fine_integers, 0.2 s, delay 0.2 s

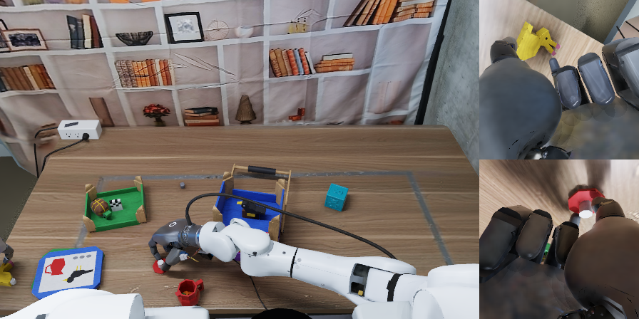R 428 248 23, -9 21 -97, -89 -46 -2, 23, tips -59 -147 230, -57 -178 229, -28 -136 138, -7 -141 132, 7 -152 120. L 403 670 52, 6 34 -94, 98 -18 0, 54, tips -71 135 223, -71 200 222, -32 148 126, -15 158 120, 5 162 111. Camera -182 47 963, 73 -2 -68, -4 -100 -1
42799,24789,2317,-25553,15602,2806,2302,-5895,-14712,23042,-5677,-17838,22934,-2815,-13619,13769,-681,-14084,13245,685,-15223,12044,40310,66961,5188,-22209,-18467,-3884,5425,-7095,13506,22251,-7101,20040,22202,-3162,14801,12555,-1545,15760,12033,459,16192,11118

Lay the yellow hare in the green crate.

42791,24805,2326,-25554,15605,2808,2505,-5874,-14749,23030,-5663,-17802,22923,-2816,-13623,13763,-681,-14085,13245,685,-15223,12043,40491,66681,3998,-22257,-18536,-3846,5713,-7095,13509,22251,-7091,20019,22201,-3164,14804,12549,-1549,15766,12023,459,16192,11118
